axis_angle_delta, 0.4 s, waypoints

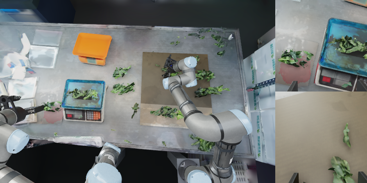R 762 -154 31, 17 44 -88, 93 -36 0, 87. L 399 622 386, 37 6 -93, 17 -98 0, 87. Camera 298 6 1137, 25 6 -97, 1 -100 -5

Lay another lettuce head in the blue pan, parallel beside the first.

right position: 0.0 -0.1 0.0; rotation: -0.08 0.36 0.93 0.4; gripper: 5.8
left position: 0.0 0.0 0.0; rotation: -0.22 0.16 0.96 0.1
